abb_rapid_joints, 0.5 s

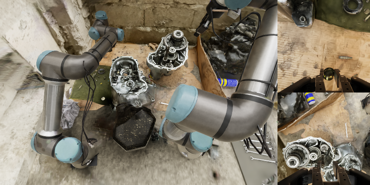R joints 61 -97 75 -69 -75 -88, 462 -347 471, 13 22 -97, -86 51 0, 31. L joints 69 -39 55 -105 -90 -20, 800 171 56, 0 1 -100, 1 100 1, 27. Camera -135 -19 986, 48 -2 -88, -7 -100 -2
T_ROB_R: MoveAbsJ [61.5,-97.2,75.0,-68.6,-74.8,-87.8], vmax, fine, tool0;
T_ROB_R: g_MoveTo 30.9;
T_ROB_L: MoveAbsJ [69.2,-39.3,54.8,-105.4,-89.9,-20.0], vmax, fine, tool0;
T_ROB_L: g_MoveTo 27.5;

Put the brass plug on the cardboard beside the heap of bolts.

T_ROB_R: g_MoveTo 30.4;
T_ROB_L: MoveAbsJ [69.3,-37.8,53.7,-105.8,-89.9,-20.4], vmax, fine, tool0;
T_ROB_L: g_MoveTo 0.0;
